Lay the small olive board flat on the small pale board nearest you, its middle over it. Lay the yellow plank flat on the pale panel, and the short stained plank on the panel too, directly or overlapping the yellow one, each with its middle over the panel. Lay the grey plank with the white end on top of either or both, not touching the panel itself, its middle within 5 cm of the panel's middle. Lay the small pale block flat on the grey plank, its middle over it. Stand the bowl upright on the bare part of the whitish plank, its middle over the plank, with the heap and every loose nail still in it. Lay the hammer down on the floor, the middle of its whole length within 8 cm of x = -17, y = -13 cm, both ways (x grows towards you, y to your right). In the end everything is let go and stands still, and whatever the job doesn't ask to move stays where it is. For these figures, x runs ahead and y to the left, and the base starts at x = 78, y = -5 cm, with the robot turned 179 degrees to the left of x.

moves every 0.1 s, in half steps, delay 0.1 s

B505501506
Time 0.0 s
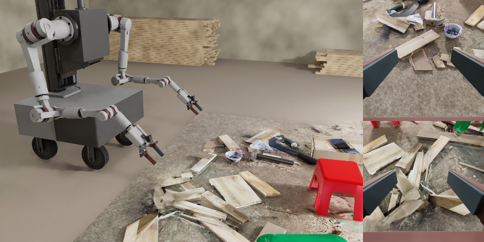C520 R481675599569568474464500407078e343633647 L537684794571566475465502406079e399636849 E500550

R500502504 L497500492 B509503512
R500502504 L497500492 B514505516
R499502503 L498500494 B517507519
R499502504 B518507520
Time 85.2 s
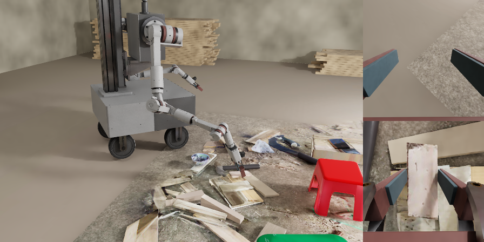C520 R585723656537591519530508405051e476633673 L544684951568566531540501408079e407643896 E500550

R467482420497492492490e475474458
R478484440496494494490e481480470
R487490466e488488482
R495496487e494496493
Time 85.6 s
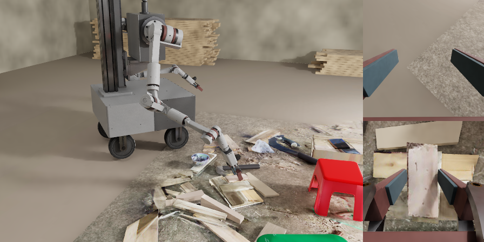C520 R579719640541589519535504406051e470628665 L544684951568566531540501408079e407643896 E500550

hold
hold
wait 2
R498510499
R497518501
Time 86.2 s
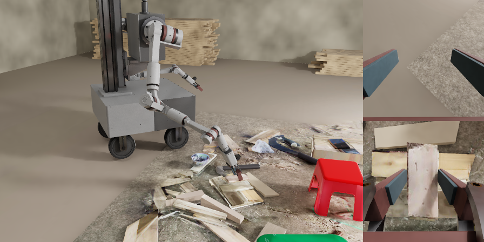C520 R579720639541589519535504406051e470627664 L544684951568566531540501408079e407643896 E500550

R497518503
R499516502
R499516502
R497514501
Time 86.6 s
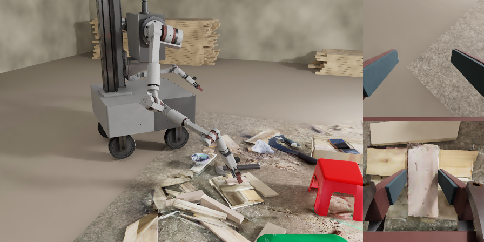C520 R579723639541589519535504406051e471628665 L544684951568566531540501408079e407643896 E500550

R497512501
R499510502
R499510502
R499510502
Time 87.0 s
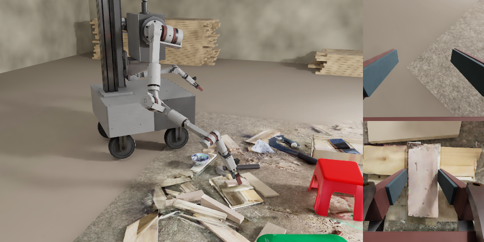C520 R578725639541589519535504406051e472628665 L544684951568566531540501408079e407643896 E500550

R499508502
R499508502
R499508502
R499508502
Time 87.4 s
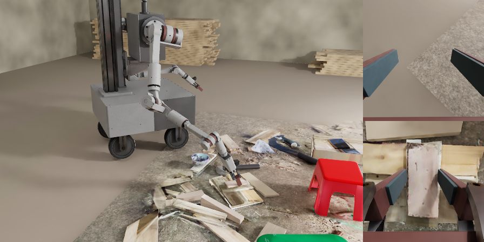C520 R578727639541589519535504406051e472629666 L544684951568566531540501408079e407643896 E500550

R499510502
R499508502
R499508502
R499508502
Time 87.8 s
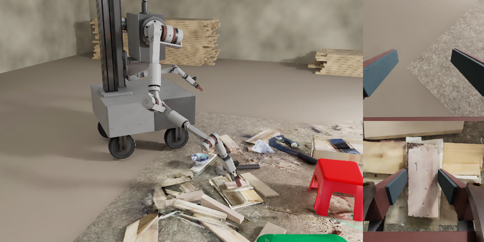C520 R578728639541589519535504406051e473629666 L544684951568566531540501408079e407643896 E500550

R499508502
R500506500
hold
hold
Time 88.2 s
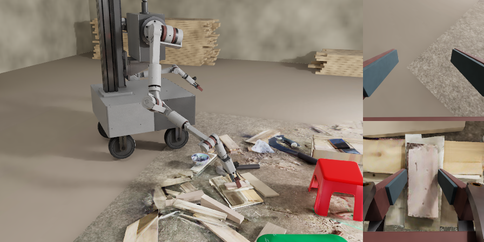C520 R578729640541589519535504406051e473629667 L544684951568566531540501408079e407643896 E500550

hold
R500500500501500498514
R500500500501500498512
R497502501500500500510
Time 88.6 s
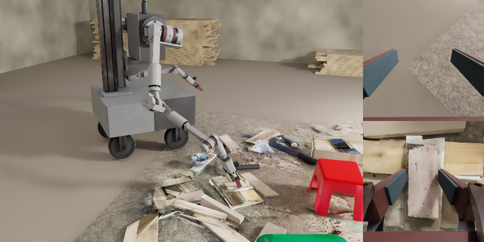C520 R578729640542589519535504406056e473629667 L544684951568566531540501408079e407643896 E500550

hold
hold
hold
hold
R501490498500500500517
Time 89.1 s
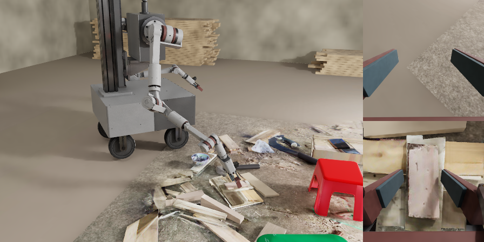C520 R578730640542589519535504406061e473629667 L544684951568566531540501408079e407643896 E500550

R501476498500500500517
R501472498500500500511
R499474497
R499474497
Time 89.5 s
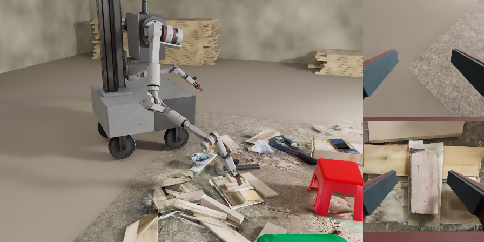C520 R578725640542589519535504406077e471629666 L544684951568566531540501408079e407643896 E500550

R499474497
R501484498
R501484498
R501476498
